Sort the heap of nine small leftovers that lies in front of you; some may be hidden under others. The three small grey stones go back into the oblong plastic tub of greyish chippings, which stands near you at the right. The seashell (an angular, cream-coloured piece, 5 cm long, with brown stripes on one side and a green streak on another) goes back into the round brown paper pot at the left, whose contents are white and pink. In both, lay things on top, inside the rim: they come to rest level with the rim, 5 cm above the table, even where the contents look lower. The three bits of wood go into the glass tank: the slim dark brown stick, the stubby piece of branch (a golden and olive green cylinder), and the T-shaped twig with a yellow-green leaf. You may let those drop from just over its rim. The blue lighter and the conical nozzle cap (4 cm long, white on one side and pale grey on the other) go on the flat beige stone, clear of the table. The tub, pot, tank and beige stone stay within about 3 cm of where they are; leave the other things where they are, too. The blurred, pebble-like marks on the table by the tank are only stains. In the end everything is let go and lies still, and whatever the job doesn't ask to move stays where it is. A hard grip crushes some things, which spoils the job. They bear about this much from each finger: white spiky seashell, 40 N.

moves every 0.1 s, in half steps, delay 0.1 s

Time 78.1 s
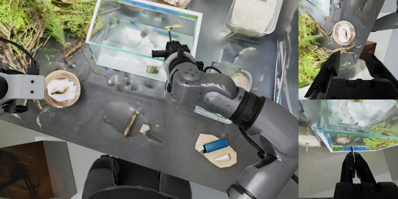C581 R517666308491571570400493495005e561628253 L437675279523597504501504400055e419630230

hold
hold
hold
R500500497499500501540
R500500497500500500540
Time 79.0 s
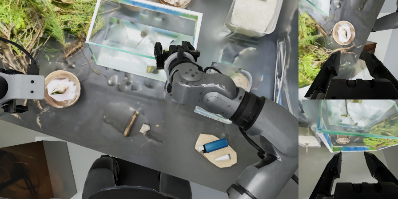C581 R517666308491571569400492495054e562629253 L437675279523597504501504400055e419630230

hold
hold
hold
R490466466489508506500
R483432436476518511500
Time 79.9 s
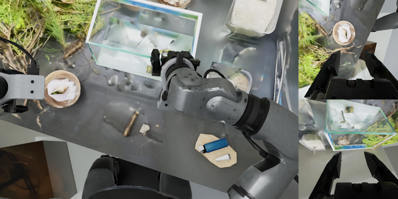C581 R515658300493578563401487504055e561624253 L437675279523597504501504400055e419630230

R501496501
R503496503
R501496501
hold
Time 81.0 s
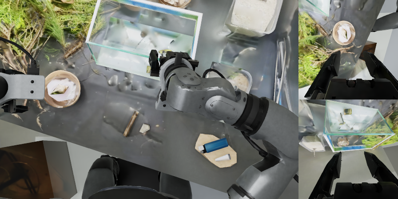C581 R512659298490580559401485504055e560624254 L437675279523597504501504400055e419630230

R407596424444502522500e449512532
R412608409438510517500e439514534
R429612403439518507500e434512531
R453612400443524497500e430512526
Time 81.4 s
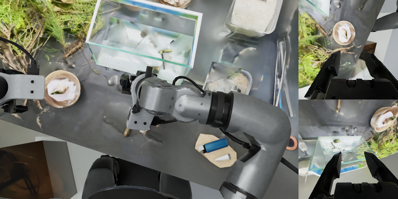C581 R495674285480593532404475511055e551626259 L437675279523597504501504400055e419630230

R480608409451530485500e430512520
R503600419462530476500e436512514
R520586434472528472500e442510510
R529566453483524474500e455508505
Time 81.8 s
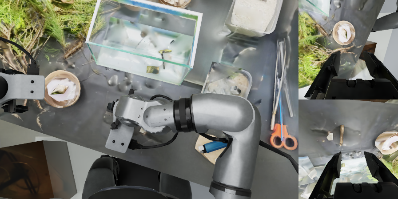C581 R490691269490599508405488530055e539628263 L437675279523597504501504400055e419630230

R528544472491516481500e472504501
R519524488497508489500e487502502
R511512494498502493500
R504506496
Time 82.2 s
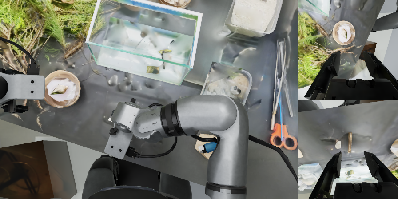C581 R494697265500600503408499539055e534629263 L437675279523597504501504400055e419630230

R504504496
R506504497
R504504496
R503504497
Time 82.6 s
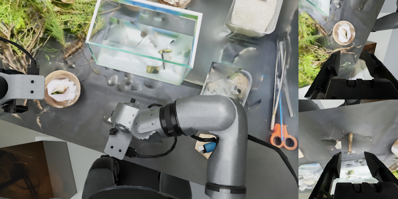C581 R494698265500600503408499539055e534629263 L437675279523597504501504400055e419630230

hold
hold
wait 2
R501512499500502500495
R503524500500502500495
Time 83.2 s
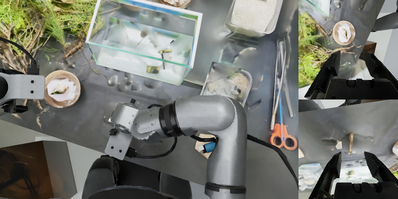C581 R494698265501600503408500539055e533629263 L437675279523597504501504400055e419630230

R503524500499502501490
R503526503501502501490
R503528503501502501490
R503524503501500501490
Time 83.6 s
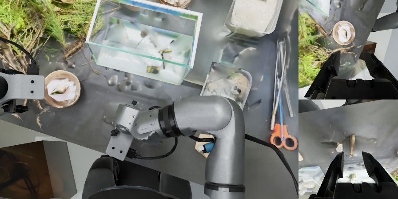C581 R495702264502600502408501540042e533631263 L437675279523597504501504400055e419630230

R502522504501500501490
R499524504501500501490
R499530504501500501494
R499530504
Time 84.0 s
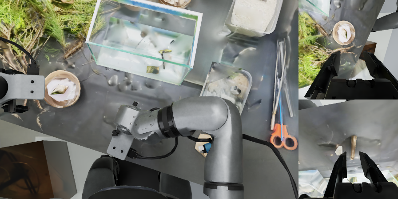C581 R495706264501600502409501541029e533634263 L437675279523597504501504400055e419630230

R500526503
R500522503
R500514503
R499510501
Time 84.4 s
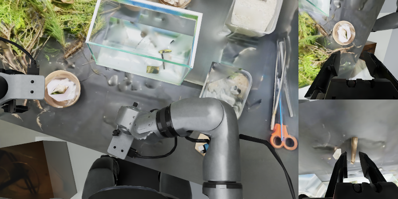C581 R495710264501600502409500541028e532637263 L437675279523597504501504400055e419630230

R499506501500498500495
R499504499500498500495
R500502500500498500490
R500502497500498500490
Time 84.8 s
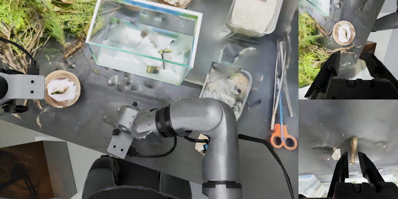C581 R495711265501600502409500541023e532637263 L437675279523597504501504400055e419630230

R500502500501498501490
R500502500500500500492
R500500500500500500493
R500500500500500500494
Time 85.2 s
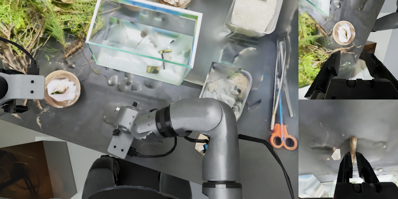C581 R495711265501600503409500540012e532637263 L437675279523597504501504400055e419630230

R500500497500500500495
R500500500500500500495
R500458500500500500505
R499414499
R498390526502516507500
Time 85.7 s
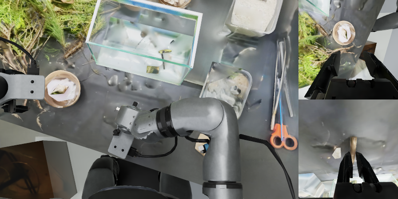C581 R495708265501600504408500540012e533635263 L437675279523597504501504400055e419630230

R498396547502530513500
R506398562501540517500
R507392566504540520500
R517386564505540521500
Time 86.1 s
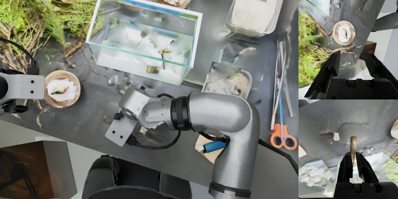C581 R496692272498600505415495552012e538626263 L437675279523597504501504400055e419630230

R523384558505538521500
R535382551504538522500
R540380545504536522500
R527418527504524517500
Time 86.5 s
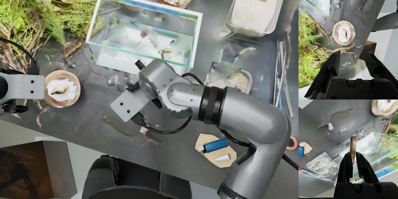C581 R502674283489599510431485571012e547617259 L437675279523597504501504400055e419630230

R505456513502510510500
R493484502
R494488503
R494488503
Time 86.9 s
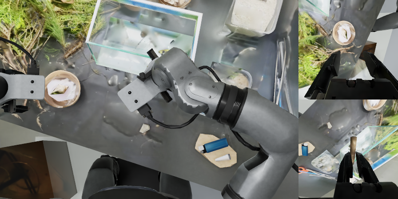C581 R506665286484598512439481577012e552614256 L437675279523597504501504400055e419630230

R494488503
R497490503
R499494501
hold
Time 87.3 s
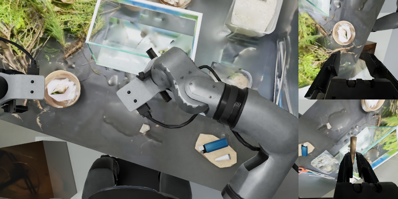C581 R505664286483598513440480577012e552614256 L437675279523597504501504400055e419630230

hold
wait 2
R498498511500508506500e501506501
R495490538500528521500e505522507
R496486572496558543500e508544512
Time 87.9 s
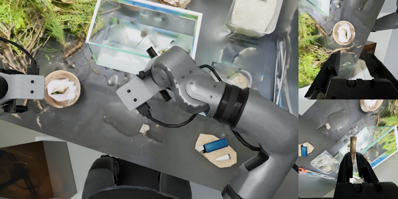C581 R505663287483598513440479577012e552614256 L437675279523597504501504400055e419630230

R510488596491582554500e509562514
R530494601486594557500e509566511
R546502586481590550500e510558507
R544504559486566536500e507540501
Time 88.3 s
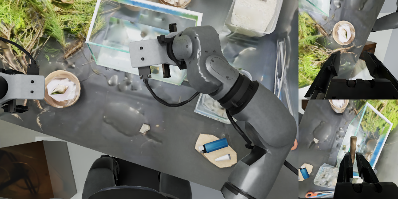C581 R506663300463591518485475595012e553623258 L437675279523597504501504400055e419630230

R524500530494534519500e504520501
R505498510499510507500
hold
R499504499
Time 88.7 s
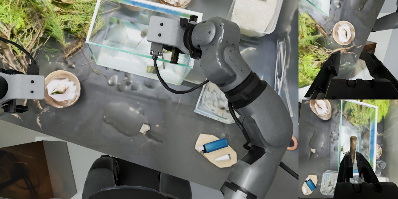C581 R512663308455586525517481597012e555628258 L437675279523597504501504400055e419630230

R497506497
R497506497
hold
hold
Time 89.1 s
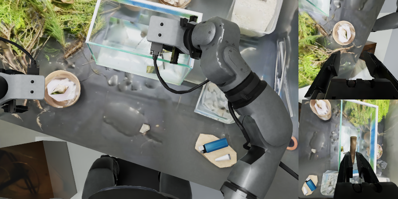C581 R512663308455586524517482597012e555629258 L437675279523597504501504400055e419630230

hold
hold
hold
R500500500500500500540
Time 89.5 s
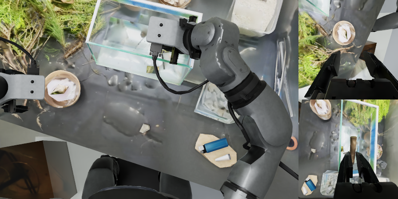C581 R512664307455586524517481597012e554629258 L437675279523597504501504400055e419630230

R500500500500500500540
R500500500500500500532
R500500500500500500512
hold
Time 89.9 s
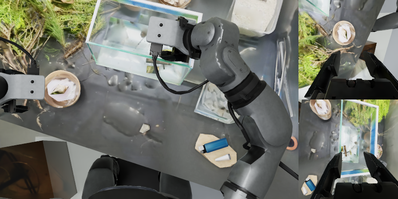C581 R512664308456586524517481597051e554629258 L437675279523597504501504400055e419630230

hold
hold
hold
R489464471505488494500
R477430442511474488500
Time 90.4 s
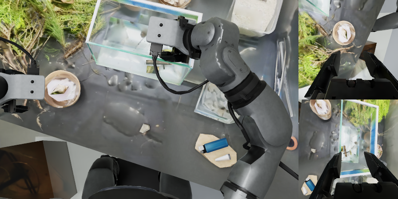C581 R512663307456586525516481597054e555628257 L437675279523597504501504400055e419630230

R475406418519466485500
R479408410522466485500
R487444437514480491500
R491478468504490496500
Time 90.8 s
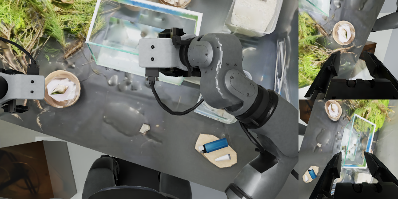C581 R508648295458587528496468595054e558620254 L437675279523597504501504400055e419630230

R498500490
hold
hold
hold
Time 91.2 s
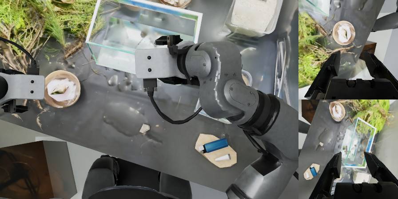C581 R507647293459587527493467594054e558619254 L437675279523597504501504400055e419630230

hold
R500514500498498496500e497504503
R495560493496484480500e492518512
R489624476493464461500e481536524
R485680451490442445500e473556530
R486702417487424443500e467568530
R489698387485410448500e466574523
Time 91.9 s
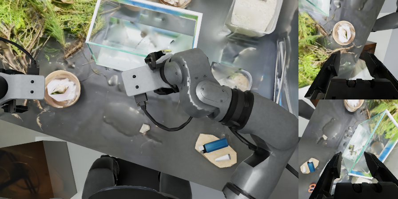C581 R505664288471594516472476593054e555624257 L437675279523597504501504400055e419630230

R494672370484408458500e467572516
R499634377483418471500e472562510
R503584408488440484500e480542504
R505542450494468492500e492520500
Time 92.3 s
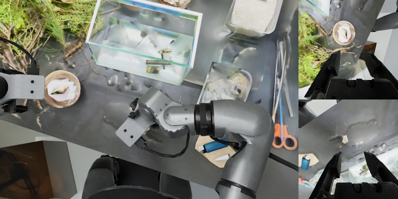C581 R504696266494600495424499565054e549636260 L437675279523597504501504400055e419630230

R502516477497486497500
R499508489499494499500
R500506492
R500506492
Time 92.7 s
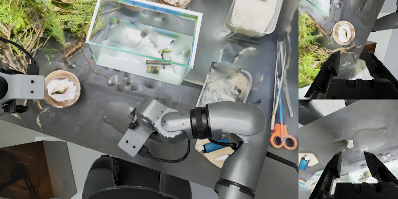C581 R504698263497600494419501558054e549638260 L437675279523597504501504400055e419630230

R500504492
R498504493
R500502494
hold
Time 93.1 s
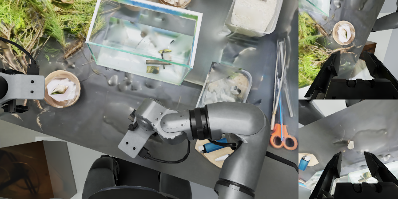C581 R504699262497600493418501557054e548638260 L437675279523597504501504400055e419630230

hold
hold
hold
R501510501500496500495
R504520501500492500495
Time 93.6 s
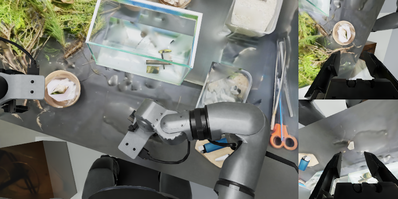C581 R504699262497600493417501556053e548639260 L437675279523597504501504400055e419630230

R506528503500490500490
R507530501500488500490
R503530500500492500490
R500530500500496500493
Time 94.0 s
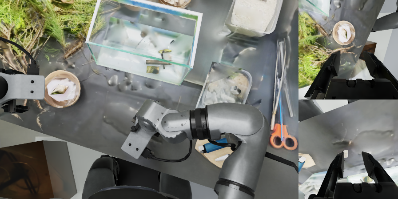C581 R505704262497600493415501552041e549641260 L437675279523597504501504400055e419630230

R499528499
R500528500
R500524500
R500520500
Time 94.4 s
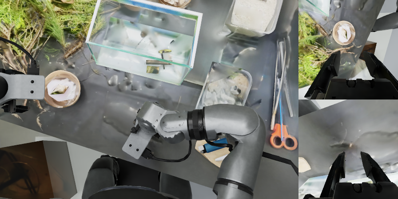C581 R505709262497600493414501552036e548643259 L437675279523597504501504400055e419630230

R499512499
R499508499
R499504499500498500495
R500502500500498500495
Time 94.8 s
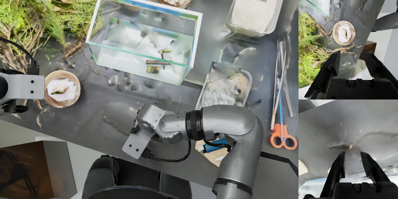C581 R505711262497600493414501551036e548645259 L437675279523597504501504400055e419630230

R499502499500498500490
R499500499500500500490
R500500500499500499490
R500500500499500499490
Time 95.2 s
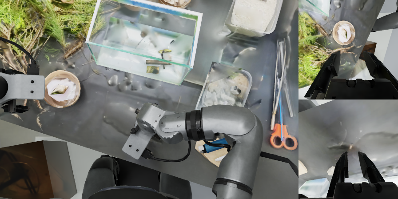C581 R505711262497600493414501551024e547645259 L437675279523597504501504400055e419630230

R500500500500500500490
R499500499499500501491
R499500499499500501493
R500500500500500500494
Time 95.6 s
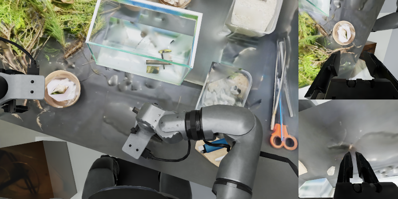C581 R505711262497600493414501551010e547645259 L437675279523597504501504400055e419630230

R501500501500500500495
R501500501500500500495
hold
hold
